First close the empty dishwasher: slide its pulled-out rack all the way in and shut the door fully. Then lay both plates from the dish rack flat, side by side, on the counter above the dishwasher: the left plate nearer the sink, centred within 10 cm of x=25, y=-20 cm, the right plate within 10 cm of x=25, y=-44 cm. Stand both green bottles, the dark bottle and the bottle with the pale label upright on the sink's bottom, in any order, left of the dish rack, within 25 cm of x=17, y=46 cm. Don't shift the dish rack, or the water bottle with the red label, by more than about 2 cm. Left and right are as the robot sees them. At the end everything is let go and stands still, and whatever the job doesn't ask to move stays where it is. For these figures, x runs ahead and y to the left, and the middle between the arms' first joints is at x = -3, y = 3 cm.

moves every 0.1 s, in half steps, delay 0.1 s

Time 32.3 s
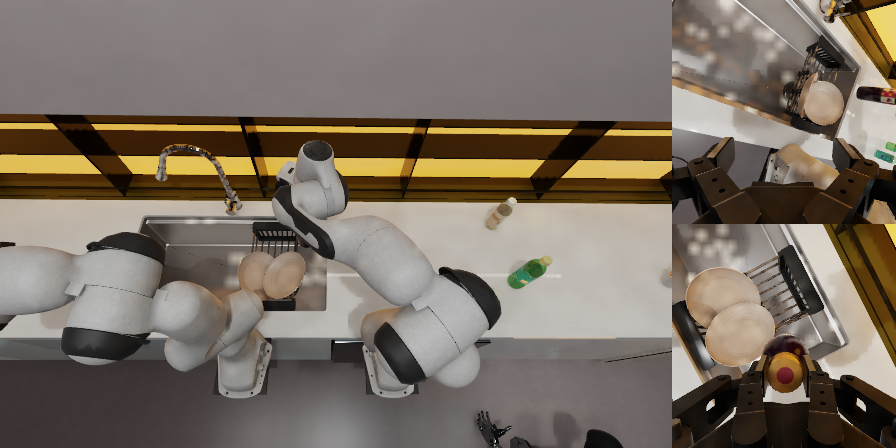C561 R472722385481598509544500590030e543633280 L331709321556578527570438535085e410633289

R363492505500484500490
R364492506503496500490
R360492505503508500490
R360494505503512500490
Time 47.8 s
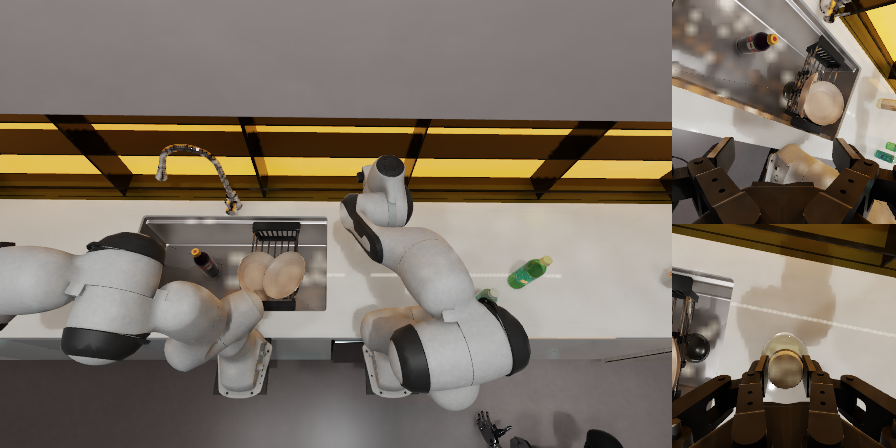C561 R528733392496598520597500523030e552634269 L331709321556578527570438535085e410633289

R368494472501466501490
R366494474500468503490
R365494472501468501490
R363494468501466501490
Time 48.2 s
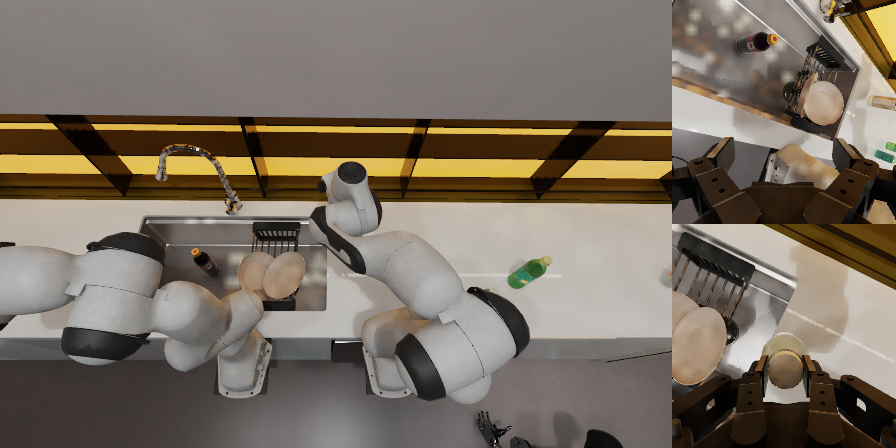C561 R501733385491598518588500547030e553634271 L331709321556578527570438535085e410633289

R366494468501466501490
R366496471500468500490
R365494475500468500490
R365494475501472501490
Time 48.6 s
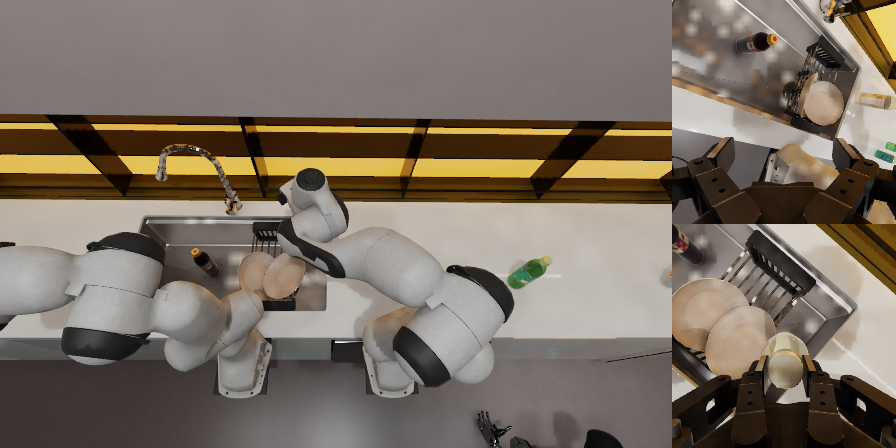C561 R473733377487598515573500568030e549632279 L331709321556578527570438535085e410633289

R366492476501478501490
R365494475501482501490
R363494476500482500490
R363494479500482500490
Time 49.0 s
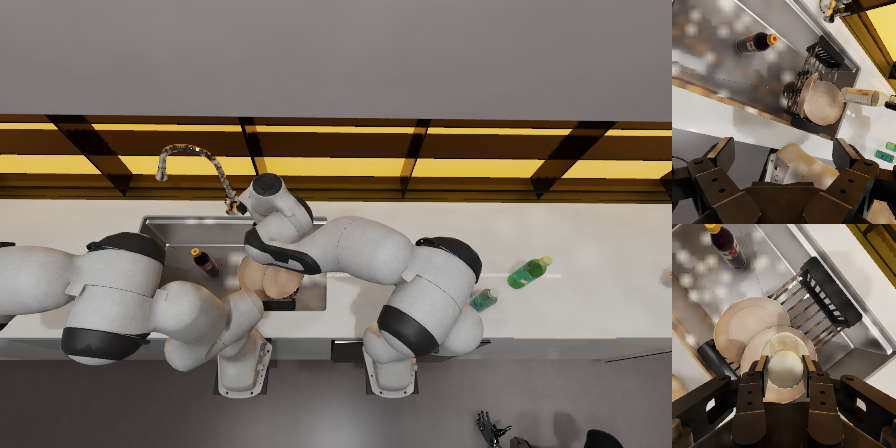C561 R445733371483598512561500580030e541632292 L331709321556578527570438535085e410633289

R363494479500484500490
R363494479501484499490
R362494478501484499490
R363506479501482499490
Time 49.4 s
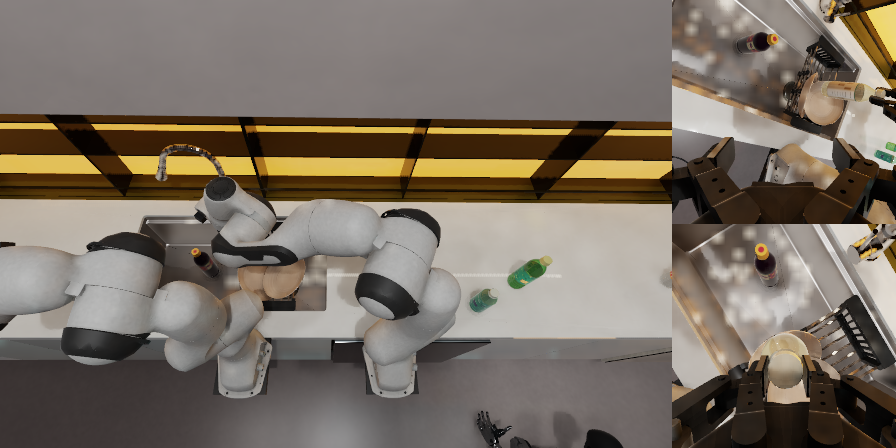C561 R417733365482598510549501587030e530636309 L331709321556578527570438535085e410633289

R365516481500482500490
R390556484500488500490
R411586489503492500490
R451618498503496500490
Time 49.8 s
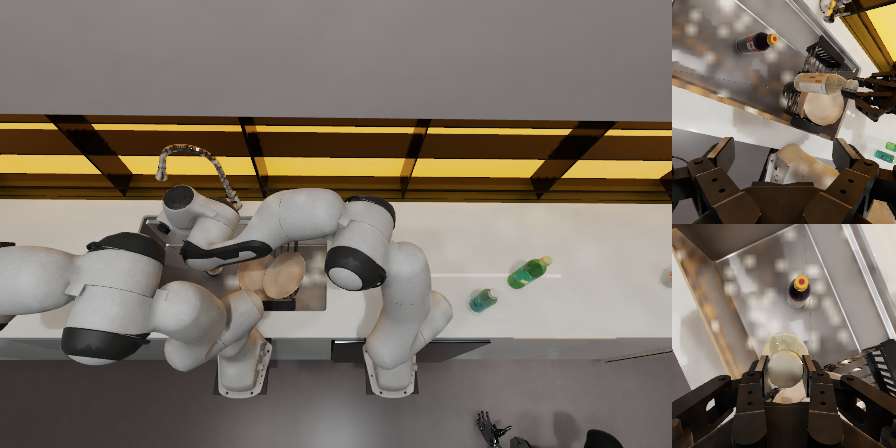C561 R392742360481598506539501592030e514647324 L331709321556578527570438535085e410633289

R467626501
R490626507
R494626506
R493630501
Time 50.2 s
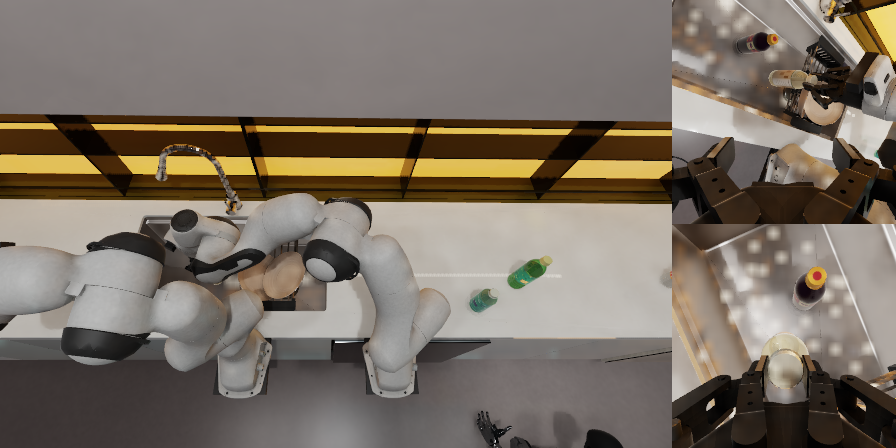C561 R388770360482598506538501593030e503659331 L331709321556578527570438535085e410633289

R493630504
R491614506
R491598506
R493566504
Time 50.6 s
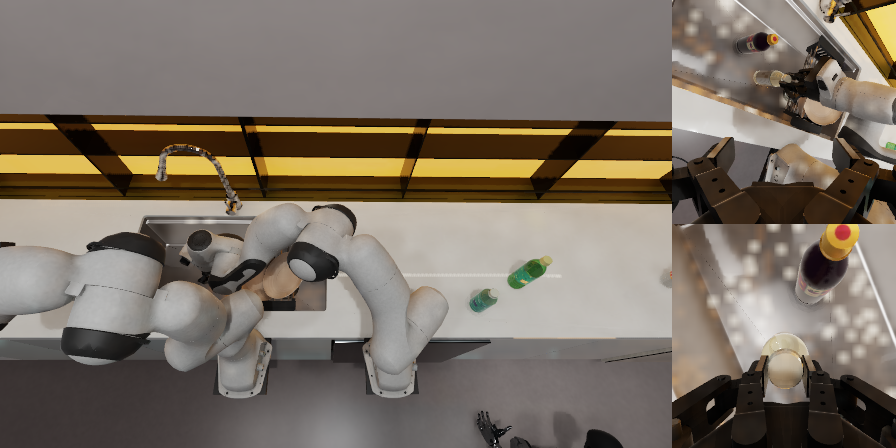C561 R388797359481598506538501593030e495672335 L331709321556578527570438535085e410633289

R493546504
R493516504
R493498504
R494490503
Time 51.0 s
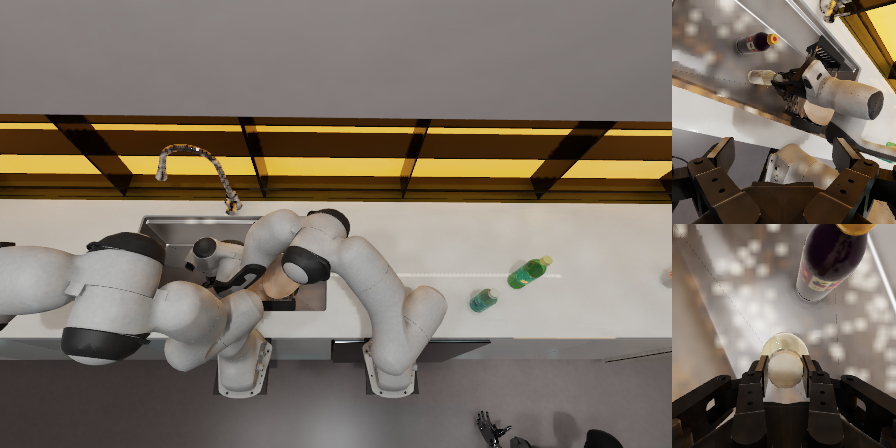C561 R388806359481598506538501593030e491678336 L331709321556578527570438535085e410633289

R497492503
R499496501
R499494501
R499496501
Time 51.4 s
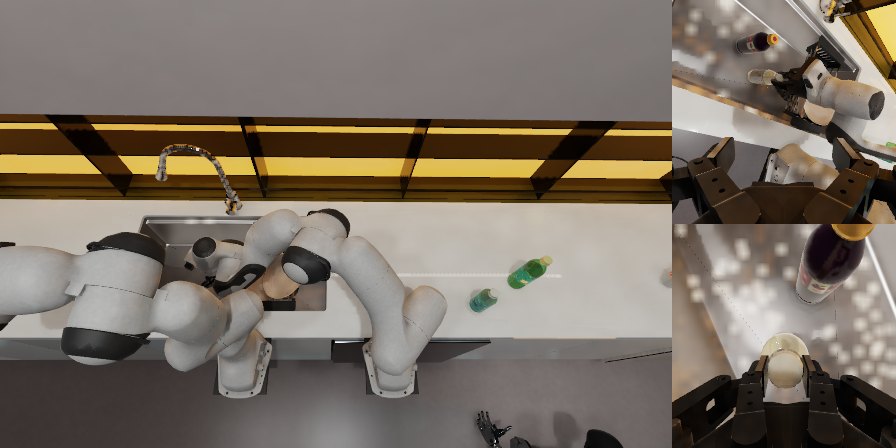C561 R387805360481598507538501593030e491678336 L331709321556578527570438535085e410633289

hold
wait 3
R500506500
R500512500
R499512501
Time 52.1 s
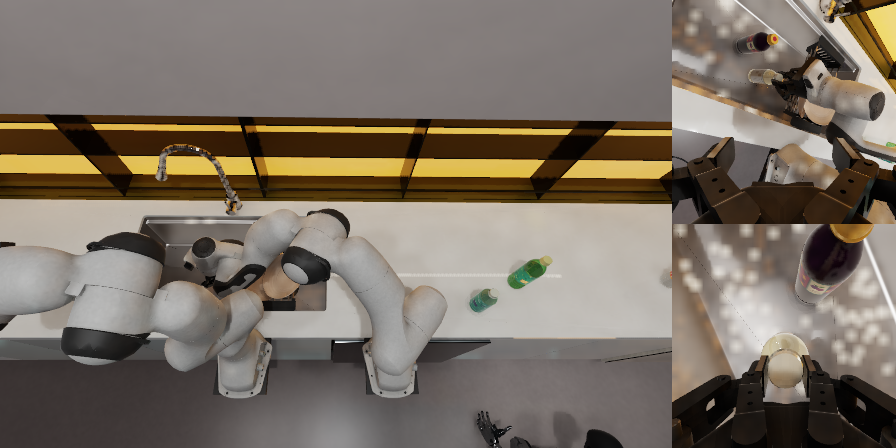C561 R387806360481598507538500593030e491678336 L331709321556578527570438535085e410633289

R496512501
R496512501
R499512499
R499514499
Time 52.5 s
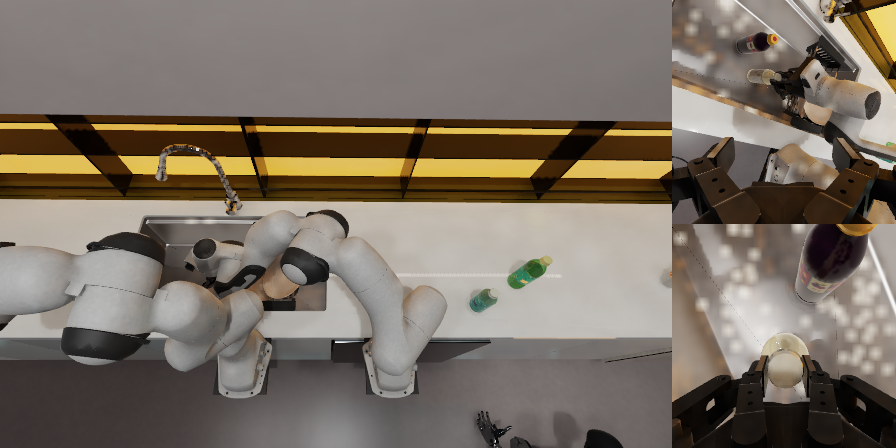C561 R387808360481598507538500593030e491680336 L331709321556578527570438535085e410633289

R499512501
R497512503
R499514501
R497514500
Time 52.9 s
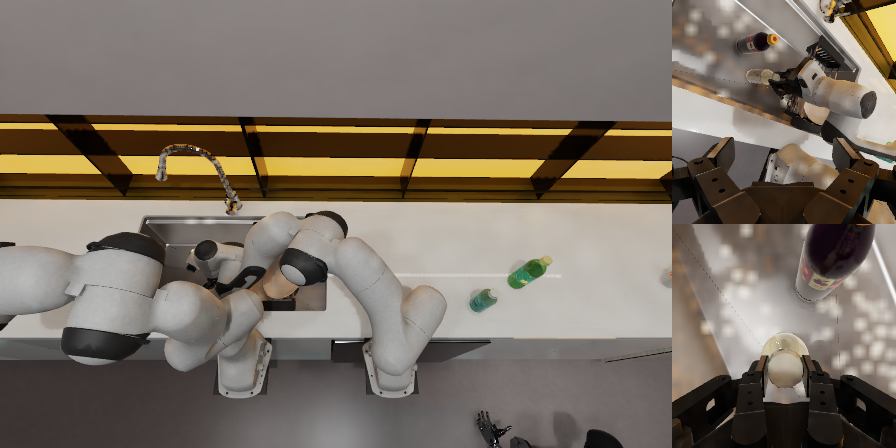C561 R387810360481598507538500593030e490681336 L331709321556578527570438535085e410633289

R497512500
R497516500
R500500500
R500500500
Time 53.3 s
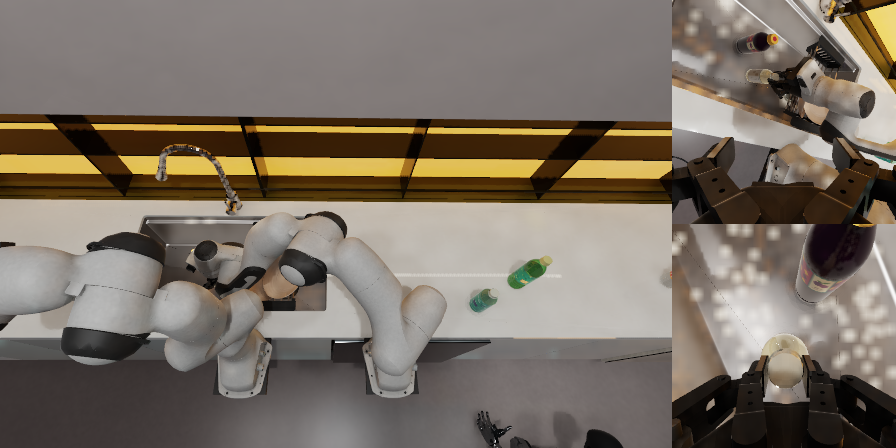C561 R387811360481598508538500593030e490682336 L331709321556578527570438535085e410633289

hold
hold
R500500500500500500522
R500500500500500500522
R500500500500500500522
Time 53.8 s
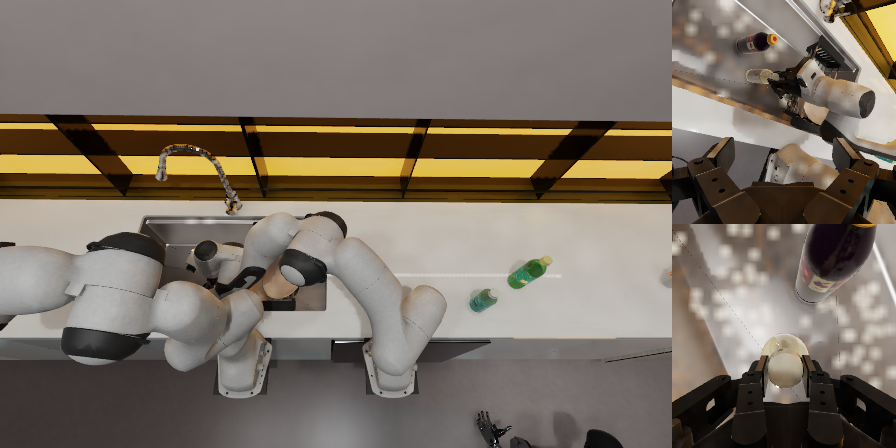C561 R387811360481598508538500593034e490682336 L331709321556578527570438535085e410633289

R501502499500500500515
R504484499500500500506
R506462500
R508422503
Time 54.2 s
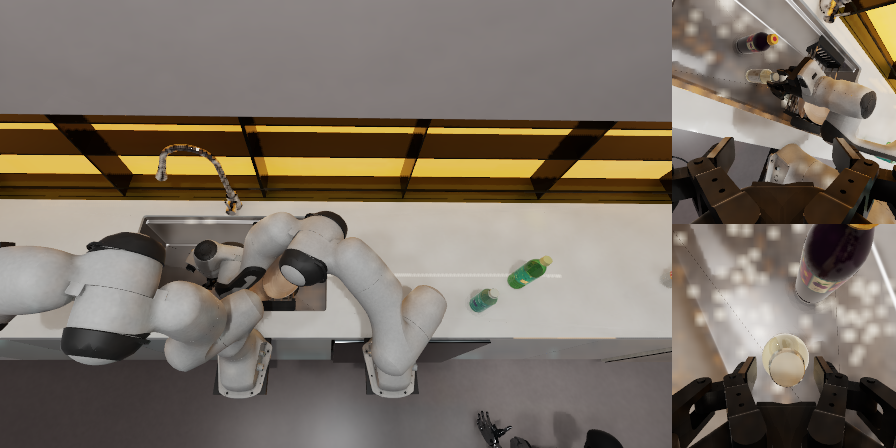C561 R387809360480598508538500593052e491680336 L331709321556578527570438535085e410633289

R514404500
R518382502
R523374503
R539374512499502499500
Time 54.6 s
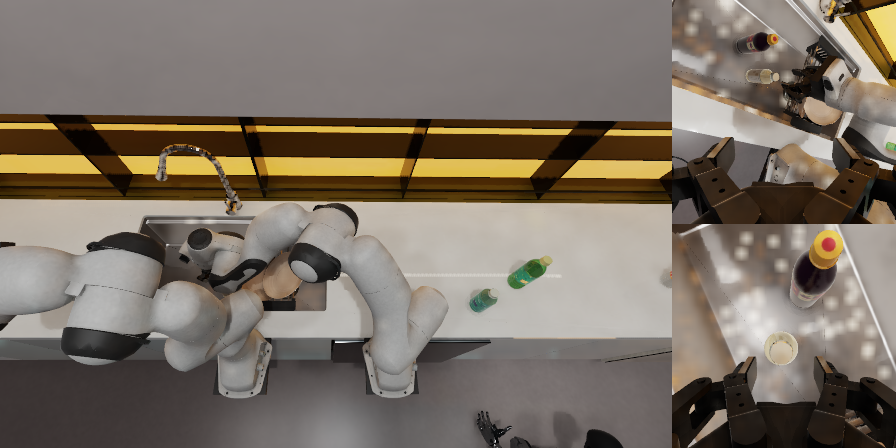C561 R389787361480598509538500592052e498666333 L331709321556578527570438535085e410633289

R555380519499506499500
R579400530499512499507
R593412533497516500507
R610428525497516500508
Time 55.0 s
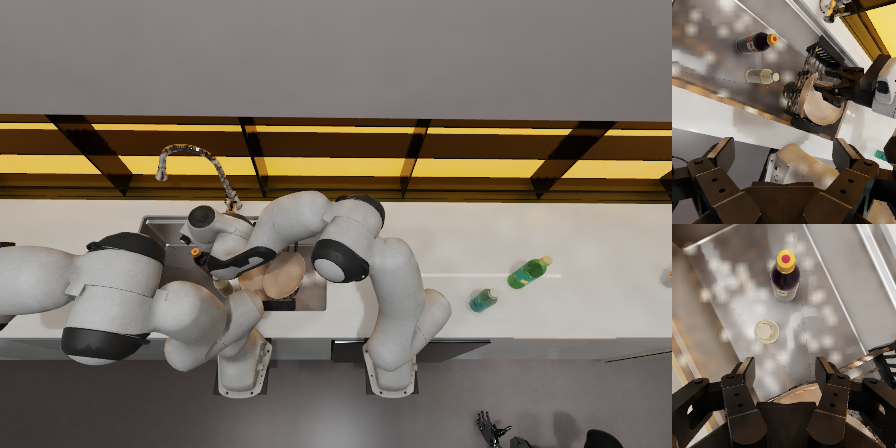C561 R401763367481598510545500589057e512650327 L331709321556578527570438535085e410633289

R617436515500514500500
R623444501500512500507
R623448495499512501505
R627454491499512501507
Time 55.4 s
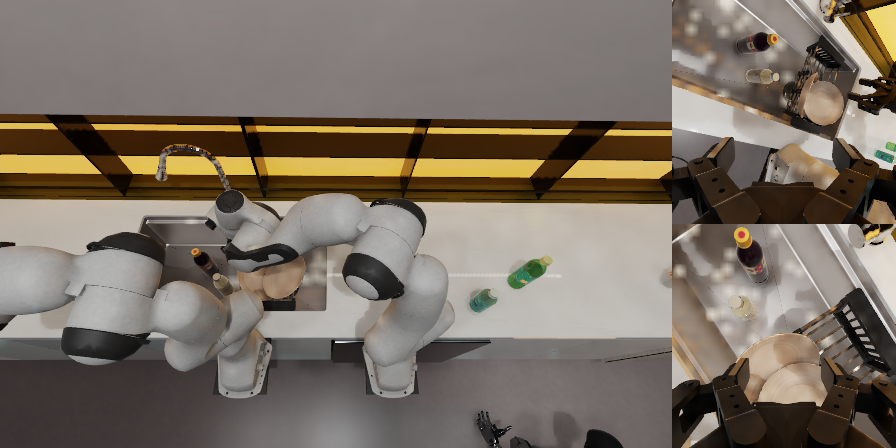C561 R425750370483598511554500584066e528638313 L331709321556578527570438535085e410633289

R629456490500512500500
R629460490500512500507
R629460495500512500500
R630464508499512501507
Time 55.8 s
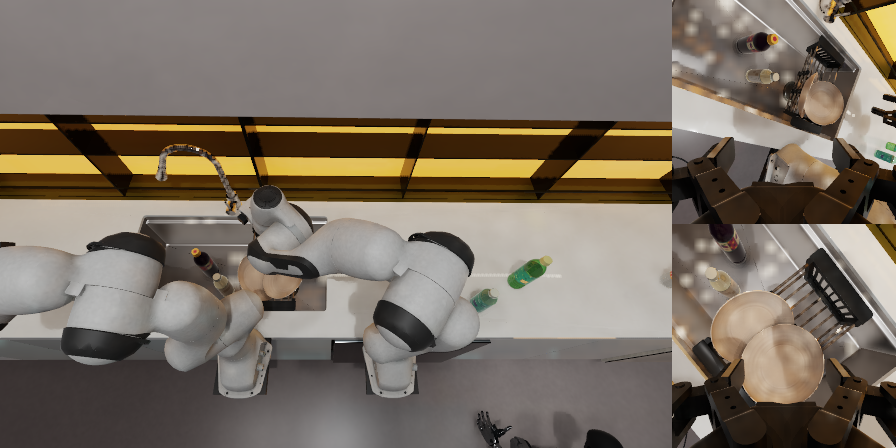C561 R451741369484598513562500578075e542632291 L331709321556578527570438535085e410633289

R629468512499512501500
R628474523500522500500
R628478529500534500500
R627482539500538500500
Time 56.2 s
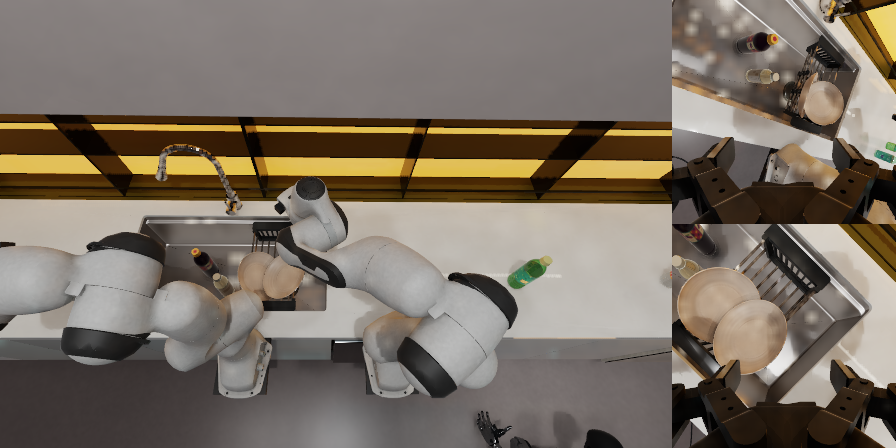C561 R478734373485598515573500568080e552633274 L331709321556578527570438535085e410633289

R625484546499536499500
R628488549500538497500
R626490547500540497500
R628492535501540499500
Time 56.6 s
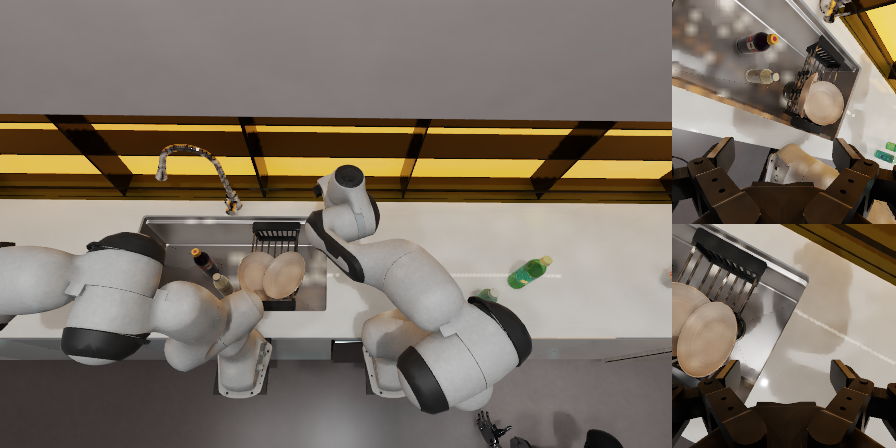C561 R504731383490598518590501544080e553636266 L331709321556578527570438535085e410633289

R631492526500538500500
R636492514500538500500
R636492508500538497500
R634492501500536497500
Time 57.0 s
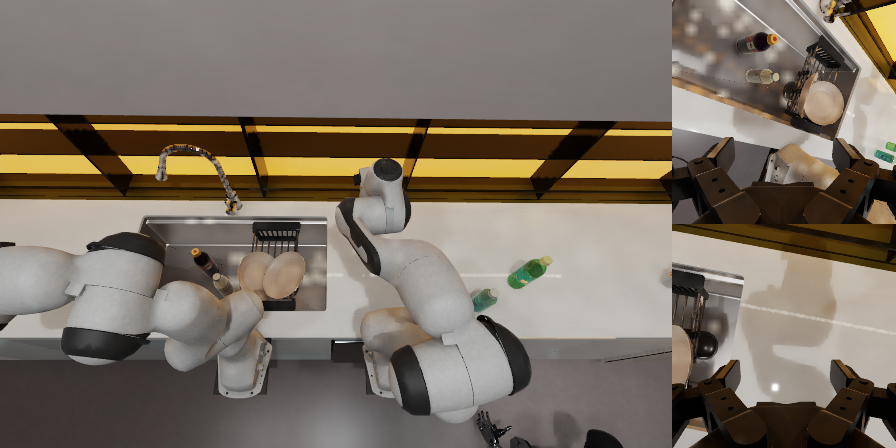C561 R532729388496598521599501516080e550637261 L331709321556578527570438535085e410633289

R633492497499534499500
R635492490499532499500
R633492488499532499500
R630492482500532497500
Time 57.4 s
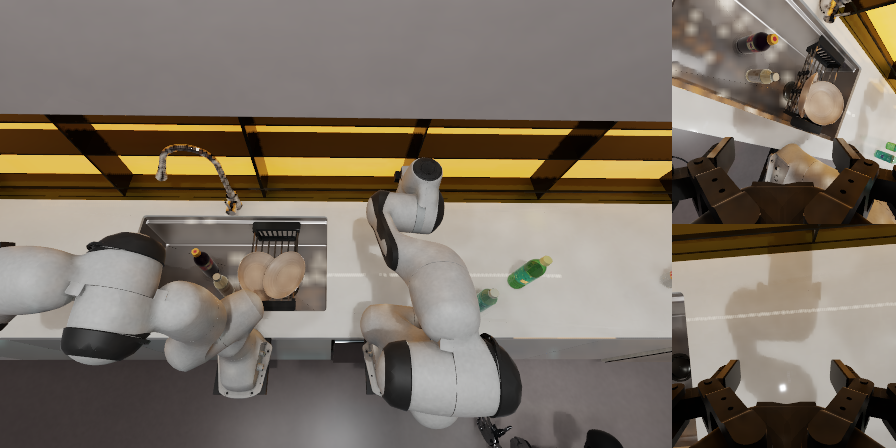C561 R560728387502598521600501490080e546638259 L331709321556578527570438535085e410633289

R633492480499532499500
R633494474500532500500
R632492473500534500500
R631492468499536499500
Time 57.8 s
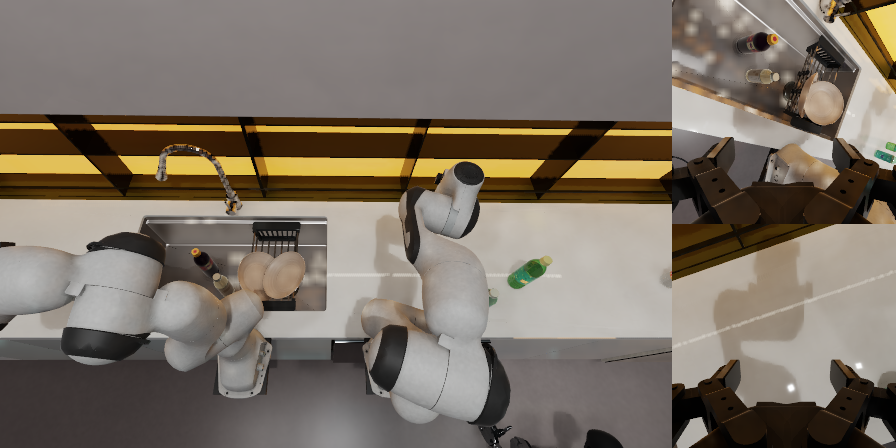C561 R587726382506598520594501466080e543638261 L331709321556578527570438535085e410633289

R628492468499536499500e507488530
R627492461499534499500e514488529
R628492454499532499500
R623490446499530499500
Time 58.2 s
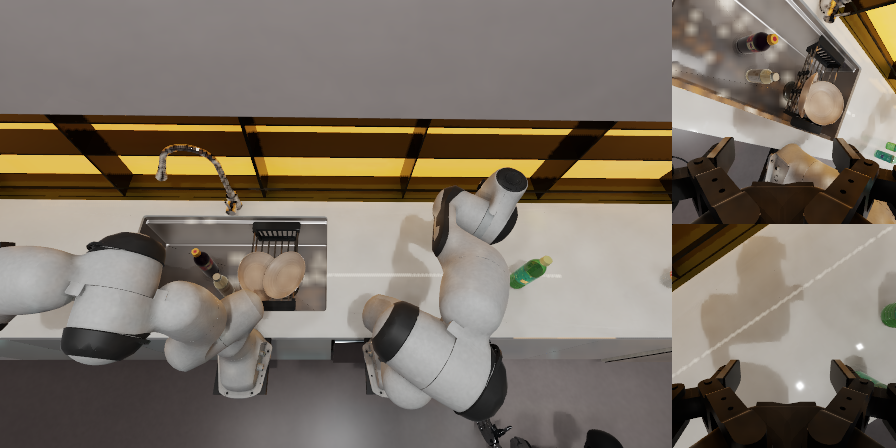C561 R614724374512598517582501442080e543636266 L331709321556578527570438535085e410633289

R620490440499530499500
R620492440500530500500
R621496441500528500500
R625504451499526499500
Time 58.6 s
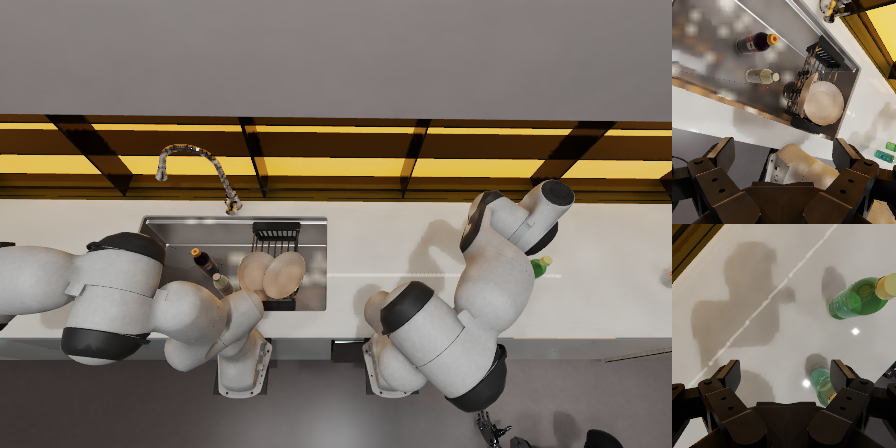C561 R639722361515598515566501425080e546634273 L331709321556578527570438535085e410633289

R628510460499528499500
R619514474499526499500
R606516483499522501500
R578514494500516500500
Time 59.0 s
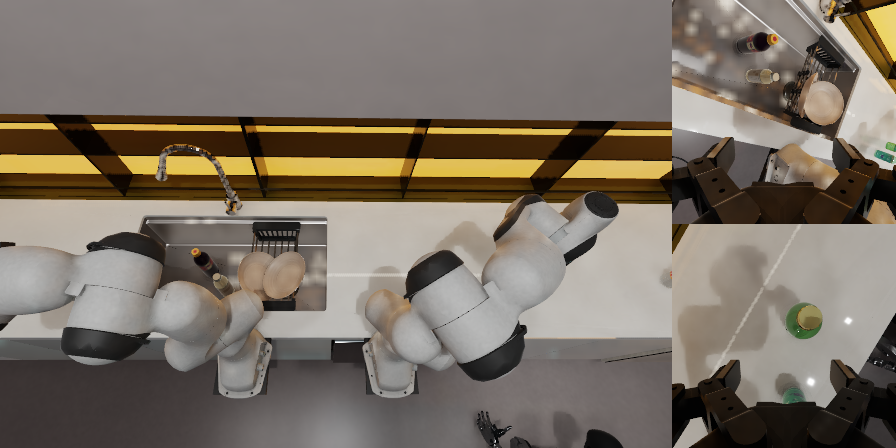C561 R664725353518598510550500414080e555631284 L331709321556578527570438535085e410633289

R561512497500512500500
R527506499
R508502500
hold
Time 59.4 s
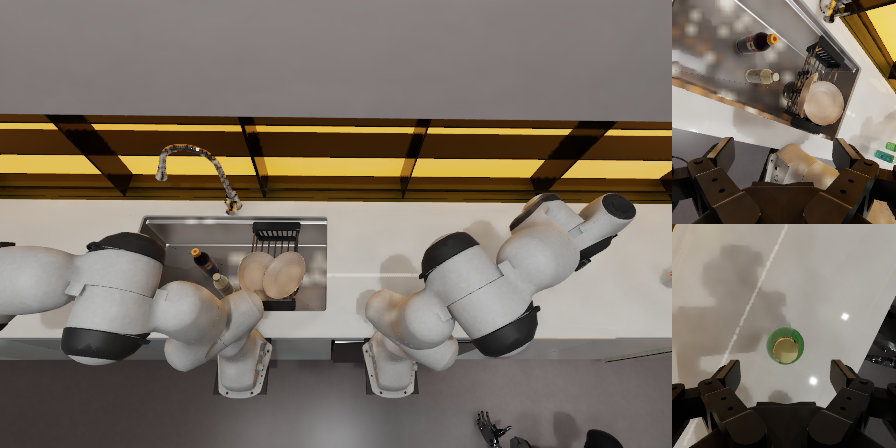C561 R674727353519598509544500410080e562631292 L331709321556578527570438535085e410633289

hold
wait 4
R501518501500500500490
R506538503500500500490
R513560504500500500481
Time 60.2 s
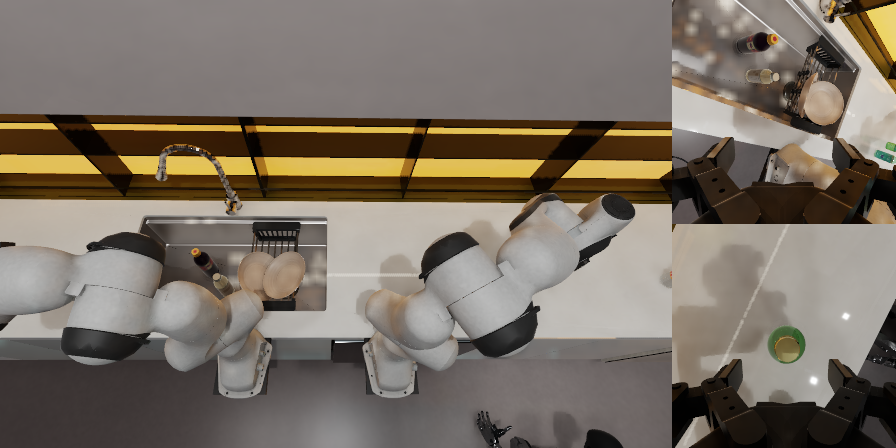C561 R674729353518598509544500410073e563632293 L331709321556578527570438535085e410633289

R518566505501500499487
R515556505501500499481
R513548504501500499490
R507524504500500500489
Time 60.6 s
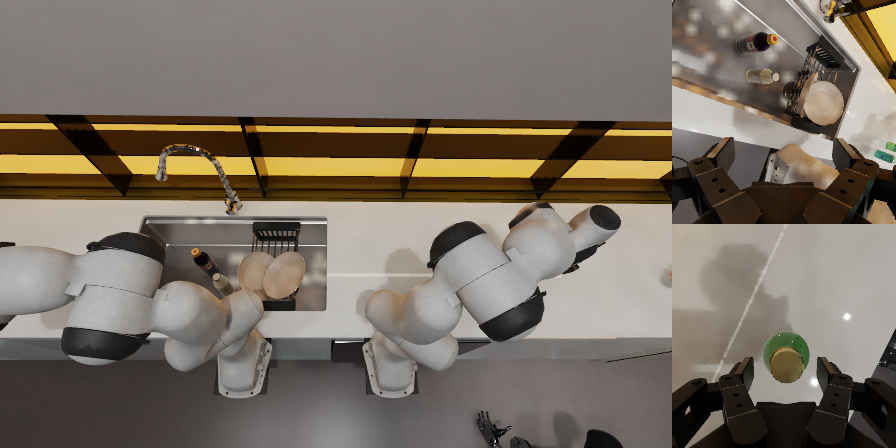C561 R676741353518598509544500410053e568633299 L331709321556578527570438535085e410633289

R506508503
R501496501500500500460
R501498499500500500460
R501500499500500500460
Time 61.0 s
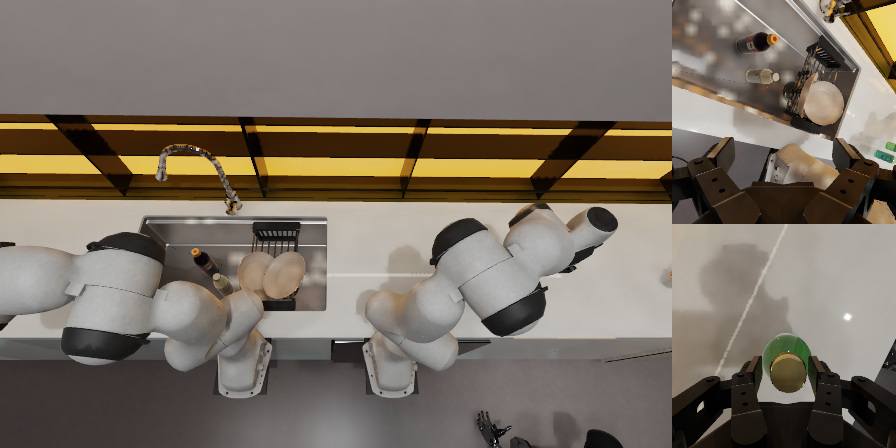C561 R677743354518598509544500410038e569633300 L331709321556578527570438535085e410633289

R500500500500500500467
R500500500500500500469
R500500500500500500470
R500478500500500500470
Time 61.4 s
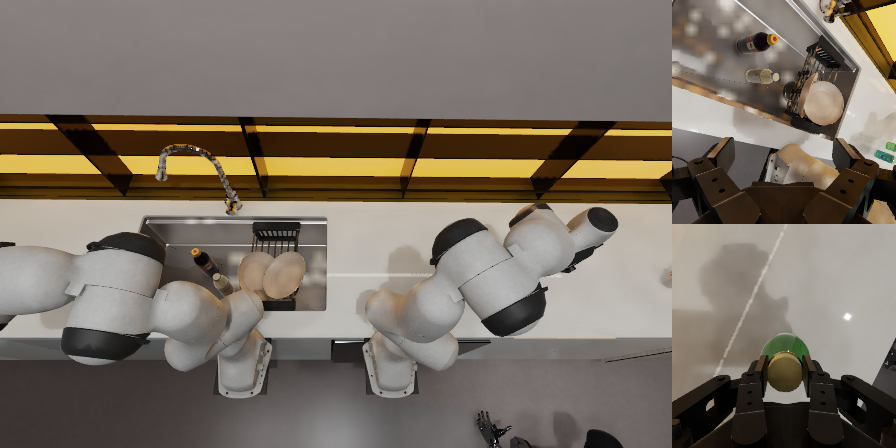C561 R677743354518598509544500410030e569633300 L331709321556578527570438535085e410633289

R500456500
R484418507
R467398509499498499490
R419424523499486499490
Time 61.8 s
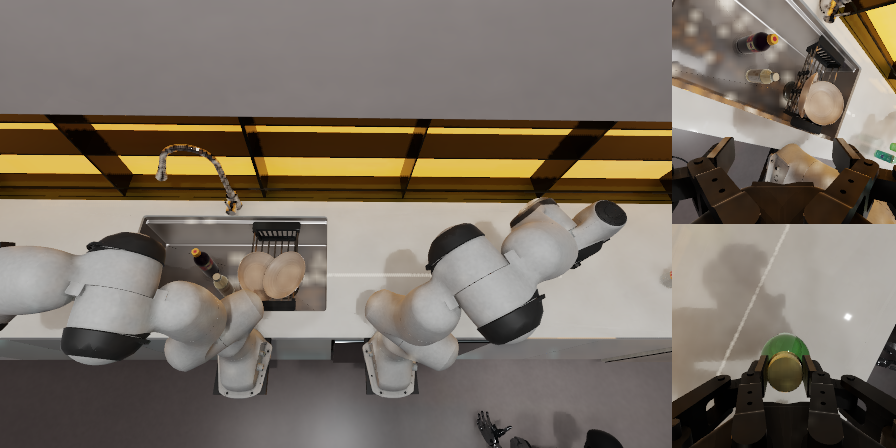C561 R675733355518598510545501411030e565632295 L331709321556578527570438535085e410633289

R386458532499474499490
R364492537500472500490
R368494536501474499490
R375490535500474497490
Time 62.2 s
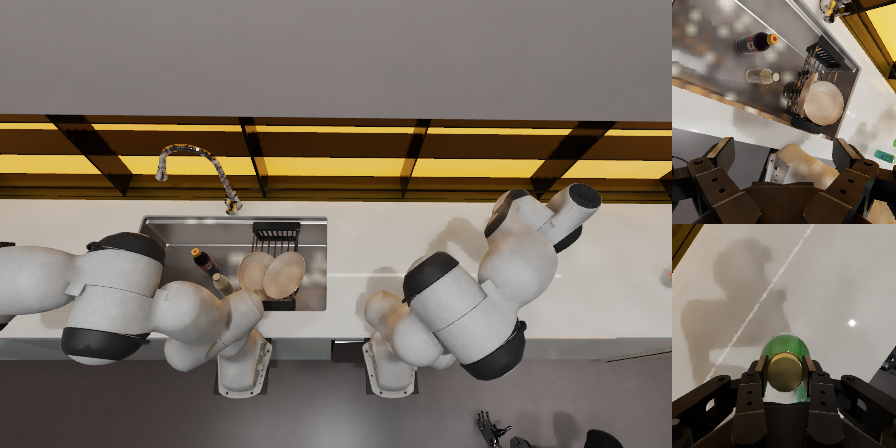C561 R651726362516598512560501420030e553632281 L331709321556578527570438535085e410633289

R372492535500472497490
R369494535499470499490
R371494533501468499490
R372494532501466499490
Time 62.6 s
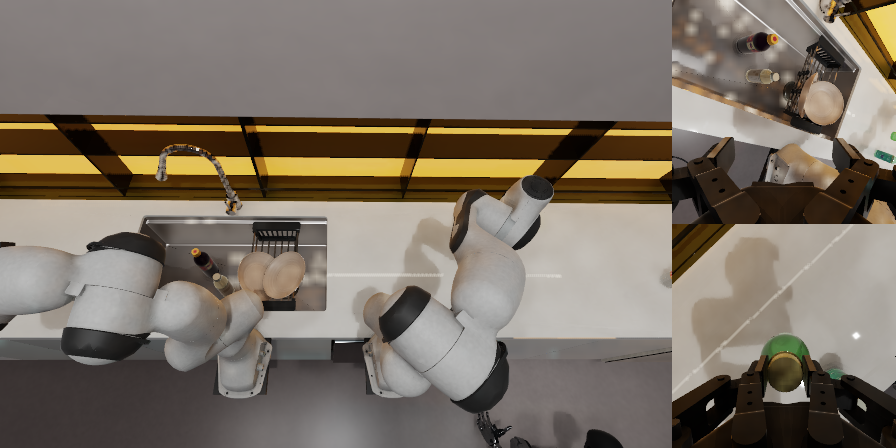C561 R623725369513598515576500435030e545635269 L331709321556578527570438535085e410633289

R371494533503464500490
R369492532500464500490e507522446
R369492535500466500490e518520455
R368492533501468499490
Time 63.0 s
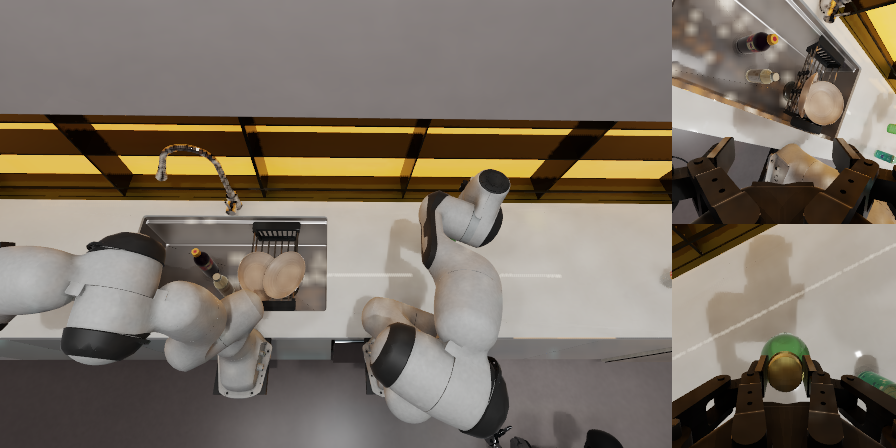C561 R596725376508598518591500459030e543639258 L331709321556578527570438535085e410633289

R369494532501468499490
R371494530501468499490
R369492532500468500490
R367494526500466500490
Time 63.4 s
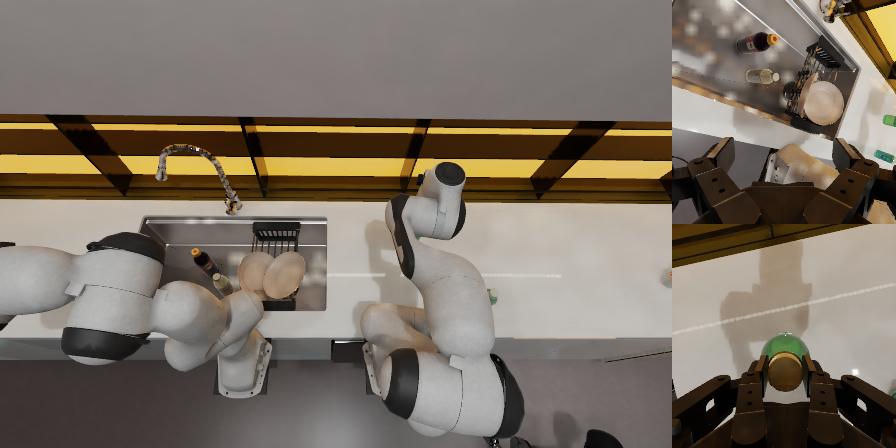C561 R568725383504598520598500483030e548641254 L331709321556578527570438535085e410633289

R367494523500466500490
R367494515501464501490
R367492512503462500490
R366494499501460501490
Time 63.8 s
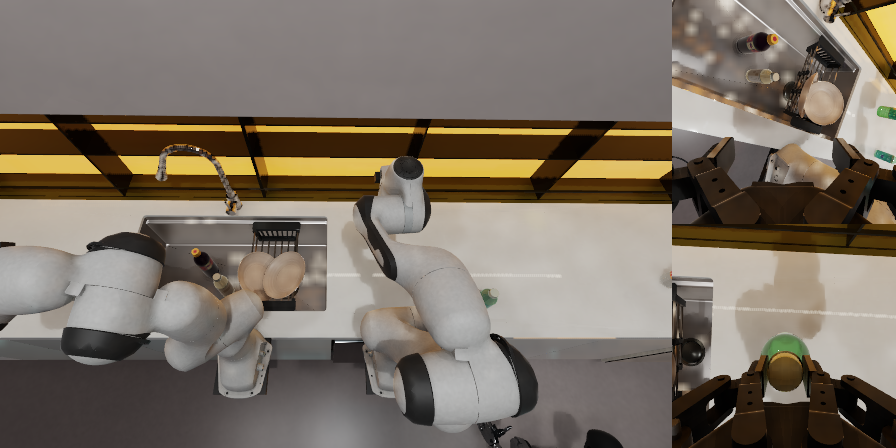C561 R539725386498598520600500510030e554639257 L331709321556578527570438535085e410633289

R364494492500462500490
R366494479500460500490
R369492474503460500490e522490529
R372494460501460501490e525494523
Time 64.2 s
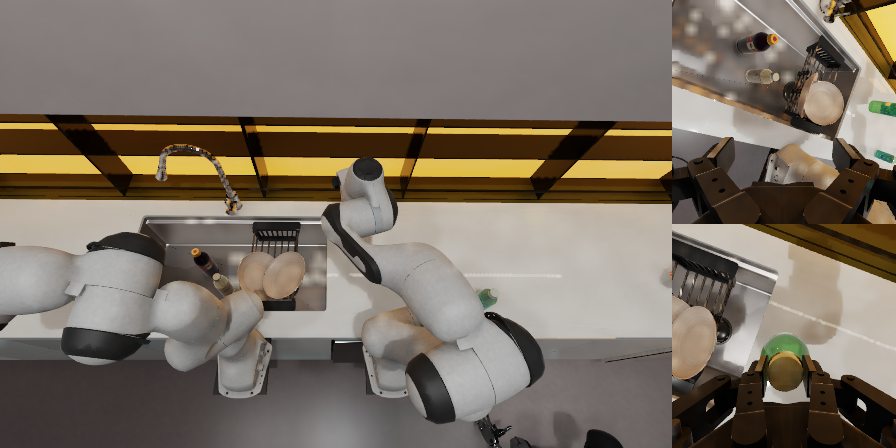C561 R511725382492598519592500540030e558637262 L331709321556578527570438535085e410633289

R375496451501460501490
R375494448500462500490
R375492451501464501490
R371494458500464500490
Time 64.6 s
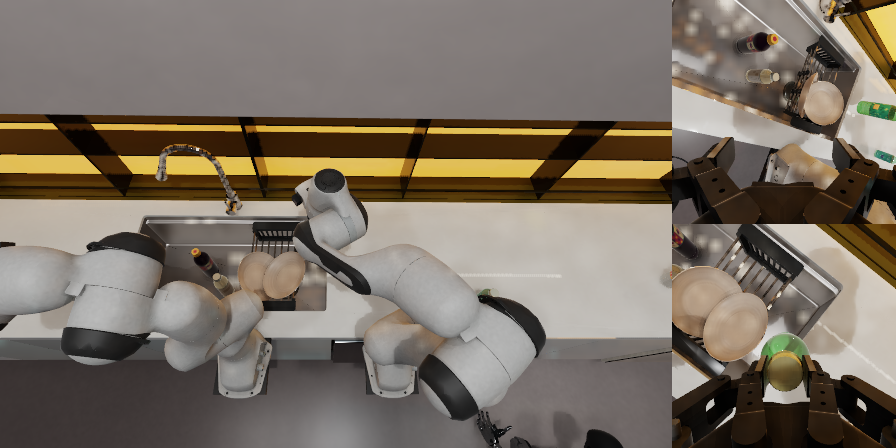C561 R485725371487598516576500565030e561635268 L331709321556578527570438535085e410633289

R368496464501464501490
R365496475500472500490
R363492479500482503490
R362492489500486500490
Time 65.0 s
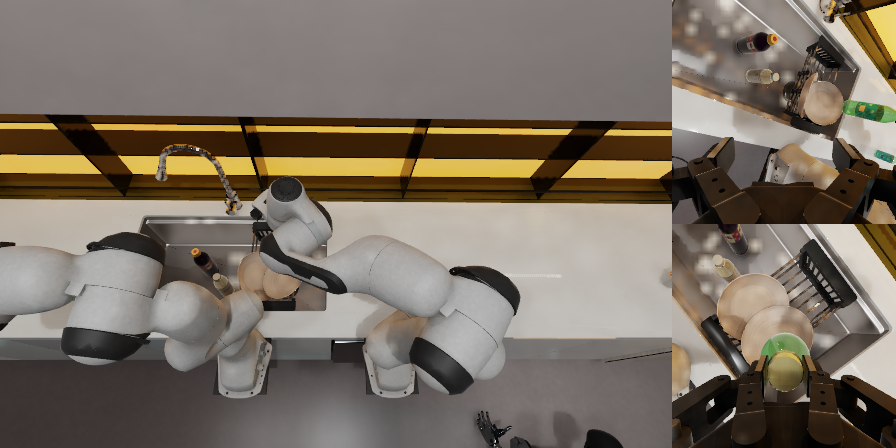C561 R461726363484598512560500580030e555632277 L331709321556578527570438535085e410633289

R361492495503488500490
R361494503501488499490
R358494509500488500490
R360494510500488500490
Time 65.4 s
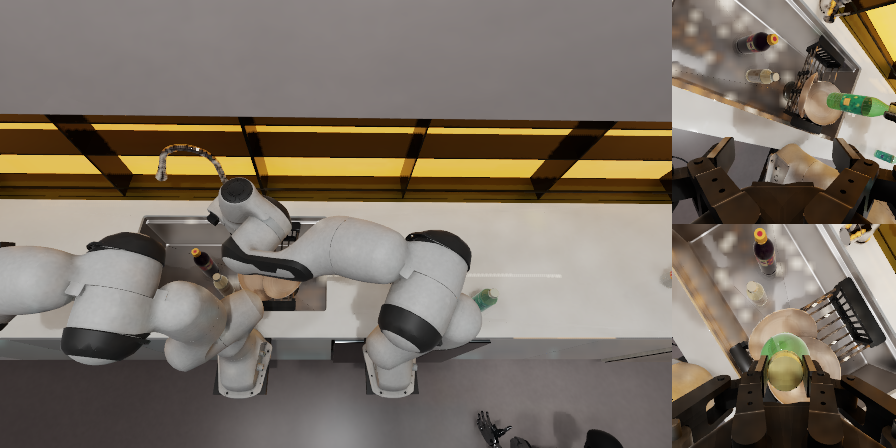C561 R429726360482598510550501587030e539632296 L331709321556578527570438535085e410633289

R360492510501488499490
R361498506501488499490
R361504506501488499490
R363522505501490501490
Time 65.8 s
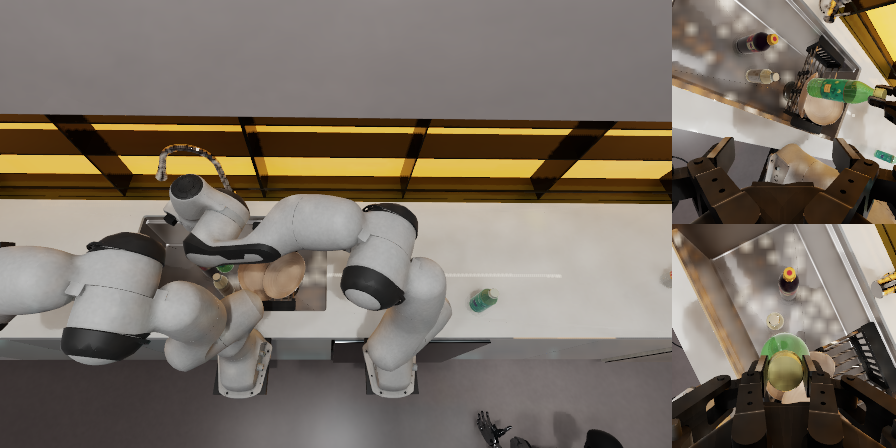C561 R401727361481598508541501591030e521640314 L331709321556578527570438535085e410633289

R366530502503494500490
R377550499501494499490
R384564501501492499490
R416592506
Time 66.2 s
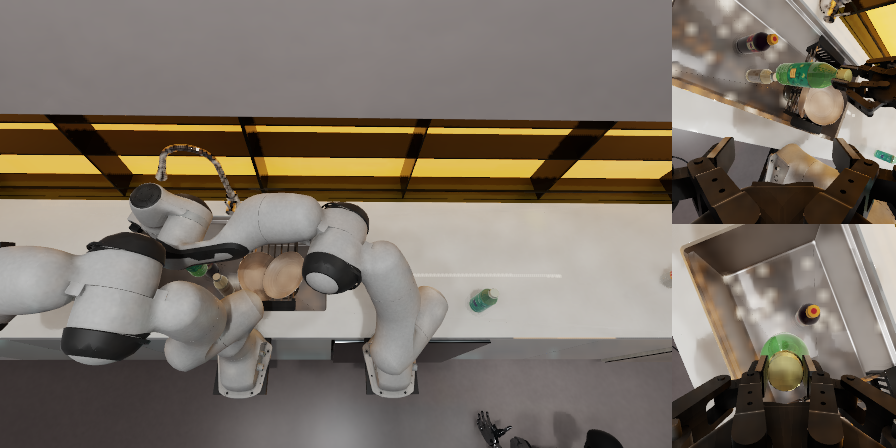C561 R375738359481598507535500594030e502657324 L331709321556578527570438535085e410633289

R443610508
R476622507
R487622507
R496624507
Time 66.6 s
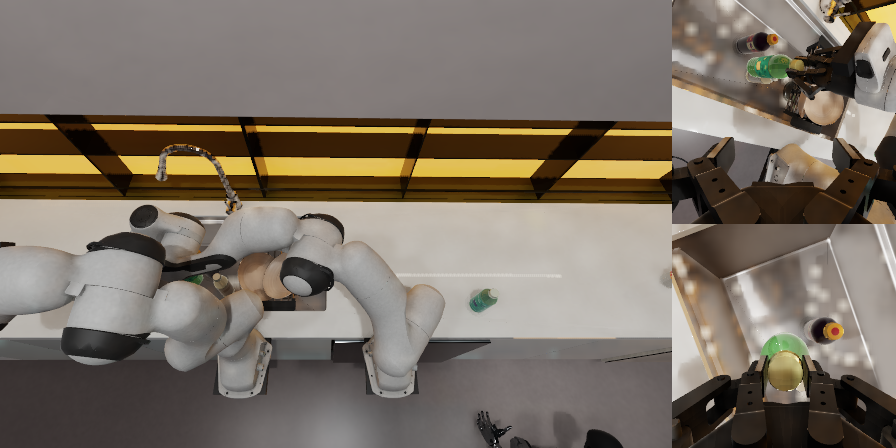C561 R365763359482598506533500594030e489673328 L331709321556578527570438535085e410633289

R497624506
R494612506
R493598507
R493562510
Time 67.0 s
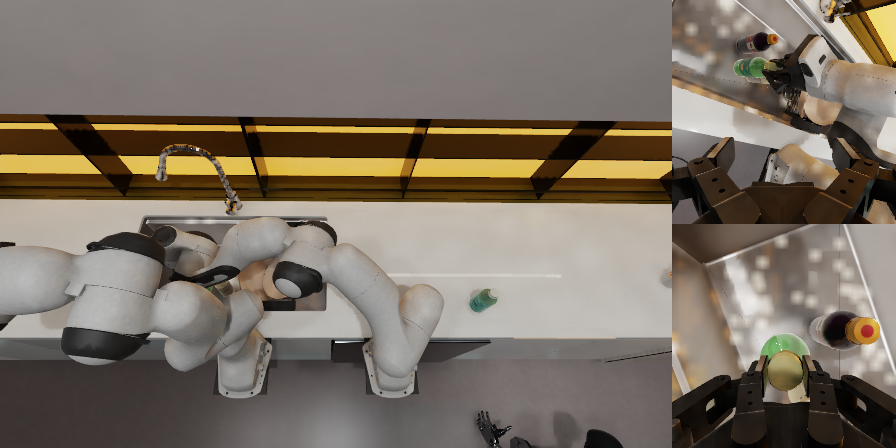C561 R366790359482598506533500594030e484685330 L331709321556578527570438535085e410633289

R493542507
R494512506
R494496506
R494488506
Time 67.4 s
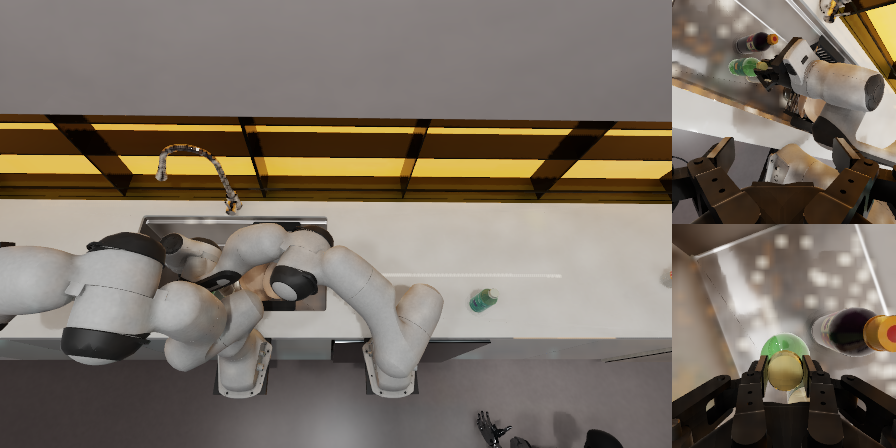C561 R365799359481598507533500594030e482691330 L331709321556578527570438535085e410633289

R497490506
R500496503
hold
hold
